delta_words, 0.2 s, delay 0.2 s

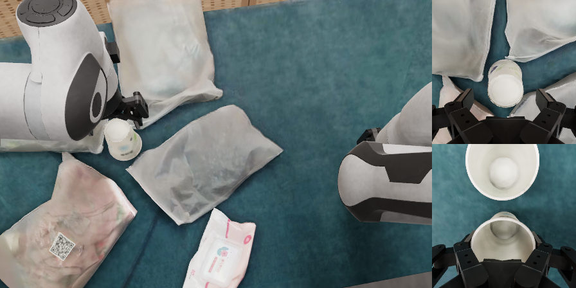R 291 718 224, 0 100 0, 17 0 -99, 69. L -199 687 321, 0 100 -1, 99 0 16, 85. Camera 783, 0 92 38, 100 0 0

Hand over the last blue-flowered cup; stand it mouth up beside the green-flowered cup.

R down 6 away 1 tipaway 0 open 1 L right 1 down 13 tipaway 0
